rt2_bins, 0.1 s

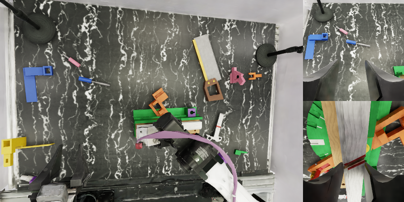R 316 -6 92, 0 17 -99, 100 6 1, 32. L 304 304 267, 97 1 -26, 1 -100 0, 43. Camera 458 179 723, -6 -18 -98, 2 -98 18

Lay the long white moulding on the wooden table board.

0 129 128 125 128 128 128 255 128 128 128 128 128 128 133
